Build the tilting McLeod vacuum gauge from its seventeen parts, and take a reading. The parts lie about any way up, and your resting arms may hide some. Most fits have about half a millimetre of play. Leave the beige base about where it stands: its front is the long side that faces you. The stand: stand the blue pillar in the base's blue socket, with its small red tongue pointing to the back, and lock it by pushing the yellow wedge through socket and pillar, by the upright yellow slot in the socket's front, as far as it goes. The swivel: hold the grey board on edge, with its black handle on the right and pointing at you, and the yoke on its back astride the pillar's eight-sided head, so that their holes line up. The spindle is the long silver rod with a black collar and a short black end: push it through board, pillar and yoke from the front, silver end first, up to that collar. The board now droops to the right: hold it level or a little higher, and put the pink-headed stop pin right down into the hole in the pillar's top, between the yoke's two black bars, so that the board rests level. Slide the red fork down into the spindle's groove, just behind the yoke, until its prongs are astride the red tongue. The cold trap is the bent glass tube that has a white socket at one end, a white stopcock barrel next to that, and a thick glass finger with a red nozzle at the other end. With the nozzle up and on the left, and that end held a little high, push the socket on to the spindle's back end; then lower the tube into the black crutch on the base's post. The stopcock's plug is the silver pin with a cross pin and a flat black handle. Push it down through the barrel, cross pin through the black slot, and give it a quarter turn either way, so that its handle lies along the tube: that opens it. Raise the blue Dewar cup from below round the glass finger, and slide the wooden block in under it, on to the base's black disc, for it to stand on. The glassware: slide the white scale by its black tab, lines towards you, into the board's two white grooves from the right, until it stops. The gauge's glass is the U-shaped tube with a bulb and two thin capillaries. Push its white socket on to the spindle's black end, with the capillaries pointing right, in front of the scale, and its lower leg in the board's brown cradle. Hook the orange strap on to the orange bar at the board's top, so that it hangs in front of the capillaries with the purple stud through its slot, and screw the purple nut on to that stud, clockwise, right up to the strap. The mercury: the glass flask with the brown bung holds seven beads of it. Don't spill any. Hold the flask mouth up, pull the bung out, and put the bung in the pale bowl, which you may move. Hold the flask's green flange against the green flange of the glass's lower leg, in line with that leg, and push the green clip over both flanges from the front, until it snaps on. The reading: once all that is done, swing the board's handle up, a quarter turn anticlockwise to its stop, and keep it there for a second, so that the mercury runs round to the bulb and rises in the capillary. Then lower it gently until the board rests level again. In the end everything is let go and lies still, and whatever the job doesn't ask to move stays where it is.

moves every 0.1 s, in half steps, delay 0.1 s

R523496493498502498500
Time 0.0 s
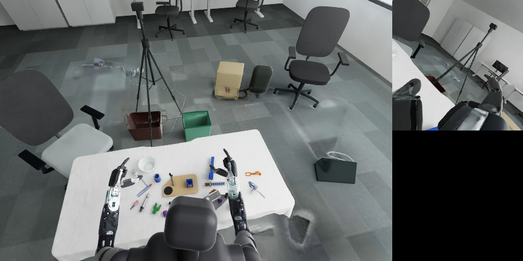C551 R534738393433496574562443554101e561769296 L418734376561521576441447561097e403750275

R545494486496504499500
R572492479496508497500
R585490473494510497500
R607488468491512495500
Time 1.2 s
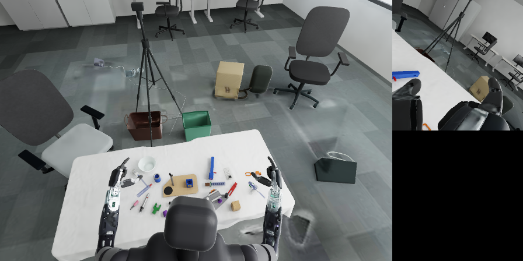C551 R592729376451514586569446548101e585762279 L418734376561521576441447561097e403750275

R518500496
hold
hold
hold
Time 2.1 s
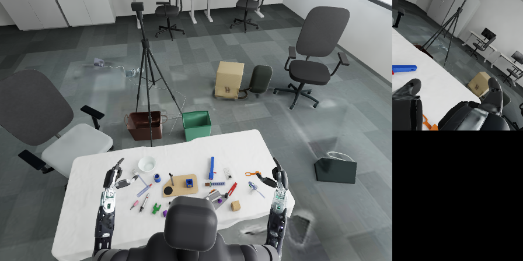C551 R596729375452515587569446548101e587761278 L412728373559518578439447559097e400749272

L429442461504490498500
L422438459506488497500
L422438457505488495500
L431446462504490498500
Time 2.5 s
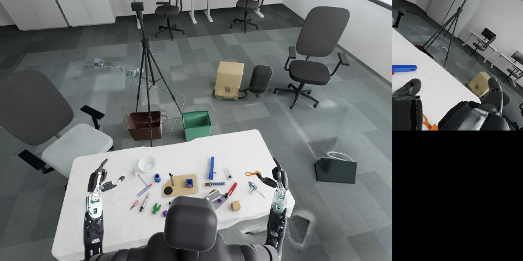C551 R596729375452515587569446548101e587761278 L397716365554513583433447552097e396745267

L439452467504492498500
L468472482
L489492495
hold
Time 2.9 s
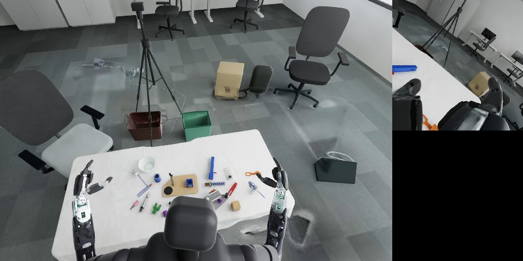C551 R596729375452515587569446548101e587761278 L388708360550510586430447548097e393743264

hold
R484508502500496488460
R470518502501490476460
R456528503501484464470
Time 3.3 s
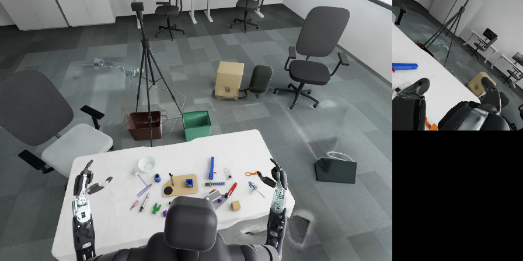C551 R594730375451518586565442549070e588760277 L388708360550510586430447548097e393743264

R448534506502480455490
R436542508503476445495
R427546509504474437500
R421548510504472433500
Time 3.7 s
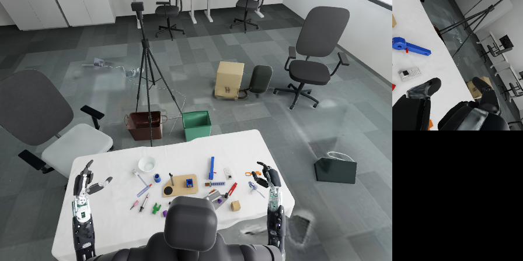C551 R582738376448534578531423555049e591757277 L388708360550511586430447548097e393743264

R419546510505470431500
R418546508505470431500
R418546508506470433500
R417546510505470431500
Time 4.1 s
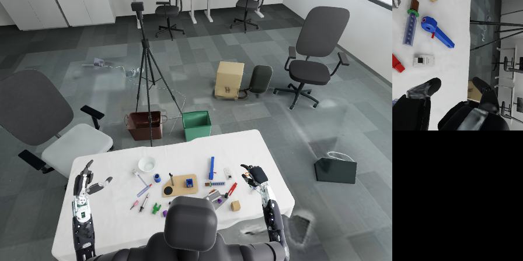C551 R566749378456558569478419554049e594753282 L388708360550511586430447548097e393743264

R415544511505470431500
R415544511505468431500
R415542511506468433500
R415542511506470433500
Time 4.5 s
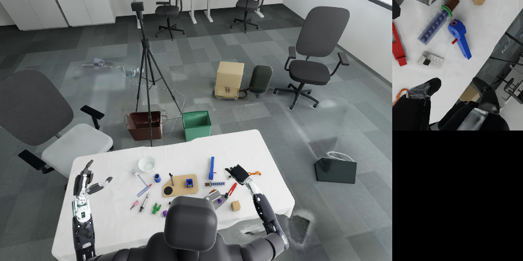C551 R549760380476574563430442541049e593750291 L388708360550511586430447548097e393743264

R413542511506470435500
R421538510505472441500
R429532509505474447500
R440526507505478457500
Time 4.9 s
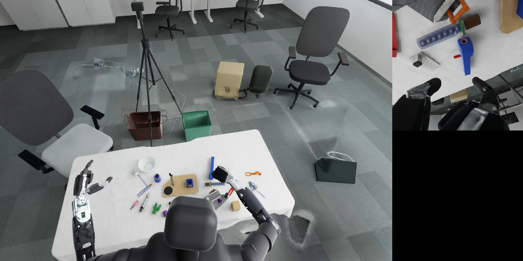C551 R533769381500578563405481523049e587748303 L388708360550511586430447548097e393743264

R450522506504482465500
R472510503502492482500
R488500501
R496498502
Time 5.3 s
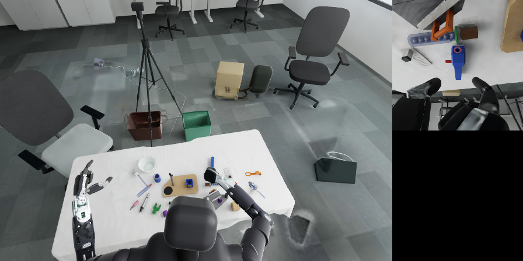C551 R526773382509576564401500514049e581748310 L388708360550511586430447548097e393743264

R496498500
hold
hold
R499516508
R500532516
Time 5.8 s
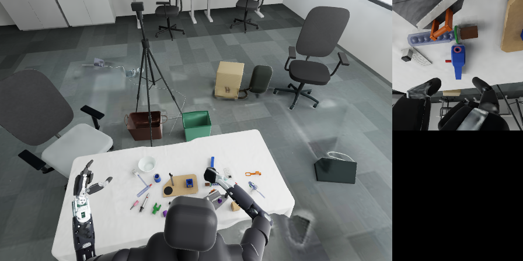C551 R526774383509576564401500514049e581748310 L388708360550511586430447548097e393743264

R505546522500498498500
R503548524
R503542522
R502534518
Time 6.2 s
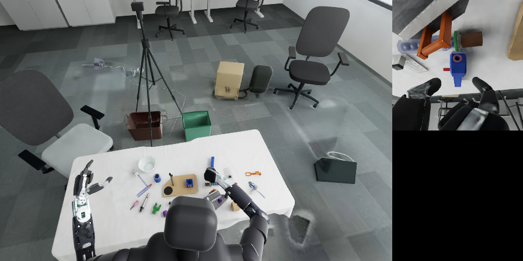C551 R526782387509576565401501513049e578749311 L388708360550511586430447548097e393743264

R502526514
R501522510
R501516508
R501512508
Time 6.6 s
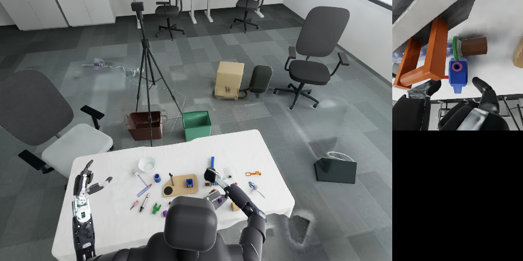C551 R527787389509576564401501513049e576750312 L388708360550511586430447548097e393743264

R500506504500500500460
R500502502500500500460
R500500500500500500476
R500500500500500500476
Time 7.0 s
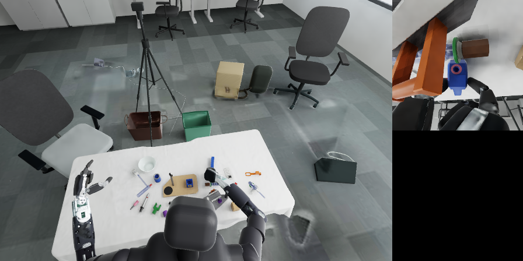C551 R527789390509576564401501513029e575750313 L388708360550511586430447548097e393743264

R500500500500500500476
hold
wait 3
R500484500 L518494502503510510460
R500466500 L537488505506520517460
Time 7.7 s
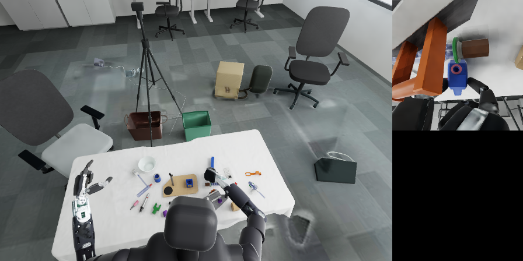C551 R527788390509576564401501513029e576750313 L389708360551511585431446548087e393742264

R493454493504492503490 L556484511512524529470
R486454484507486505490 L568486512515526538491
R477452465505474509490 L586488511520532548495
R470448451506464513490 L596492510523536554500
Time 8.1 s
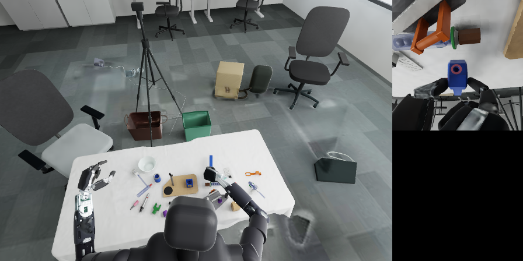C551 R524780387502575566400498505029e579748312 L401706361563517576455428553047e391739269

R462440438506454515490 L601500505523540558500
R453432429504448516490 L603506501524540560500
R448424424500444516490 L600514496523542558500
R446420420500442514490e526450511 L597520488523544558500
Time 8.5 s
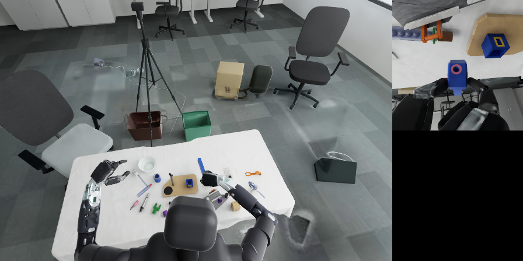C551 R515767373470572563405486471029e585743310 L421707362571535561505411546047e390735277

R448420422498444512490e519444520 L591528483523544558500
R451424428495448511490 L586534479523546558500
R454436435491454509490 L580538476523546558500e495468537
R456448441491460507490e491462527 L573540475523544556500e475432529
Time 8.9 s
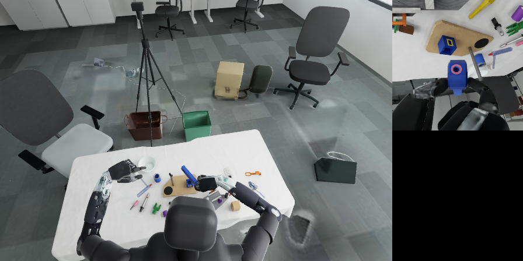C551 R504752357442570542425476438029e588735313 L439715358569557546553418522047e390731285

R459470445491464505490e491460527 L565542474525544557500
R466484450490468503490 L561544472528544559500
R471496459490474503490 L559540472533544556500
R474498467492480503490 L559538474535544554500
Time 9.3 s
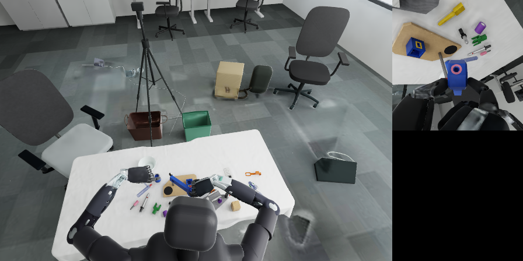C551 R497747346432570521444468423029e585729317 L453724353554574539583446486047e386717292

R488500483496490502490e498468512 L561538474536544550500
R495498495e505456509 L561538472540544547500
R504498503 L561538470544546545500e524466543
L561538468544548543500e528466547
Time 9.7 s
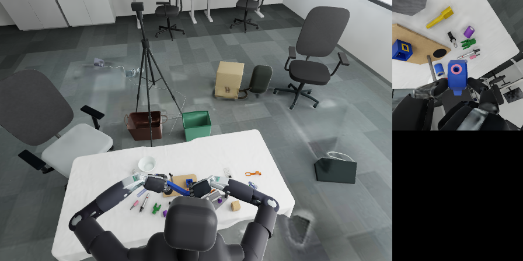C551 R494747343430570514450465421029e584726319 L464733348538580547586488450047e389709301

L555536469545546541500
Re501470506 L554536467547548538500
Re501464508 L546538466547548536500
R502498504 L540536467547548534500e539452541
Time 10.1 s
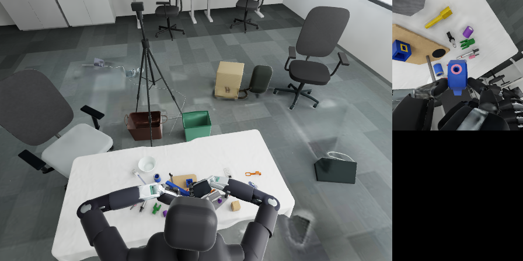C551 R494747343429569514450465421029e585723320 L474741343533571562562533429047e396704309

L529530470549546534500e541440539
L521522475553546536500
Re499472506 L514516480553544536500
Re499468506 L506510485551542534500
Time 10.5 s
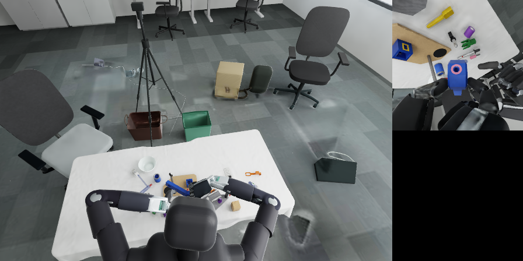C551 R494747343429570514450465421029e585721320 L479748338539555574526571434047e404694316

L501500494546536531500e553432524
L500494498544532529500e567416522
L502486502537526526500
L502486502531520522500
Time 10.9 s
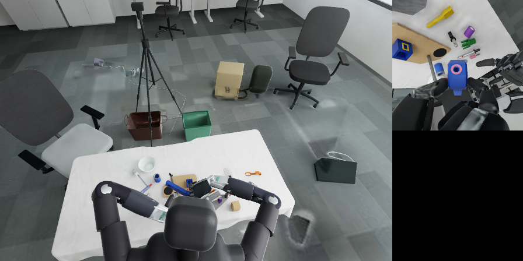C551 R494747343430570514450466421029e585718321 L479748337547539579495591458047e414683321

L504492501518512512500
Re499484504 L504496498504506503500
Re498486502
hold
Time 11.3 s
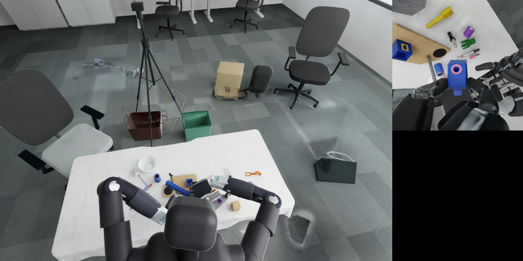C551 R494747343429569514450465421029e585717321 L479746337550534580486594468047e422675322

hold
hold
L510508515
L520514528
L524514533502500502500
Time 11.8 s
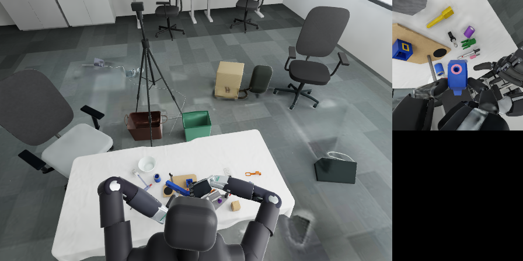C551 R494747343430570514450465421029e585716321 L480747339550534580486594468047e423675322

L522514530e551484508
L517512524e553476503
L517504520
L512504515
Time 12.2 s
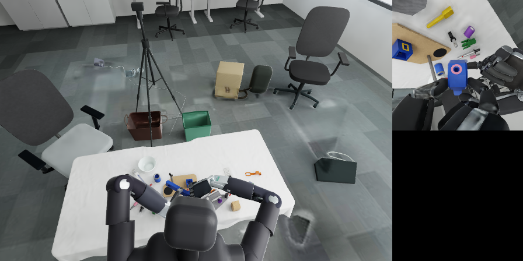C551 R494747343430570514450465421029e585716321 L484750345550534580486594469047e431674324

L507506511
L505504505500500500460e524488499
L502502502500500500460e520486498
L502500500500502502480
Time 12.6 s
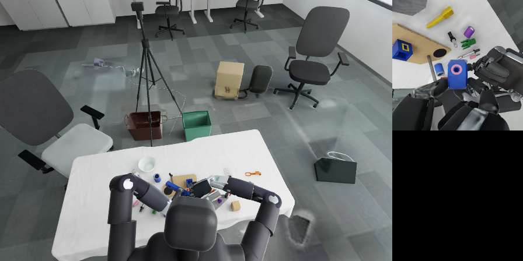C551 R494747343430570514450465421029e585716321 L485751347550534580486594469025e434673324

L502500500500502500479
L502500500500502500479
hold
hold
